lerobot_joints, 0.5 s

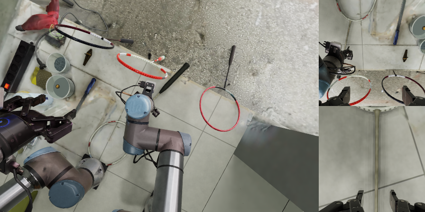R joints 108 -71 116 -135 -90 37, 453 85 35, 1 0 -100, 31 95 1, 47. L joints 72 -126 113 -102 -82 -16, 368 262 416, 46 -1 -89, -1 100 -1, 87. Camera 508 9 854, -5 3 -100, 45 -89 -5
{"right_j1.pos": 107.9, "right_j2.pos": -71.2, "right_j3.pos": 116.0, "right_j4.pos": -135.1, "right_j5.pos": -89.9, "right_j6.pos": 36.7, "right_grip.pos": 53, "left_j1.pos": 72.4, "left_j2.pos": -126.5, "left_j3.pos": 112.7, "left_j4.pos": -102.0, "left_j5.pos": -82.3, "left_j6.pos": -15.8, "left_grip.pos": 100}

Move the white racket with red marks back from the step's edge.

{"right_j1.pos": 107.9, "right_j2.pos": -69.4, "right_j3.pos": 117.0, "right_j4.pos": -138.1, "right_j5.pos": -89.9, "right_j6.pos": 36.7, "right_grip.pos": 7, "left_j1.pos": 72.4, "left_j2.pos": -126.5, "left_j3.pos": 112.7, "left_j4.pos": -102.0, "left_j5.pos": -82.3, "left_j6.pos": -15.8, "left_grip.pos": 100}
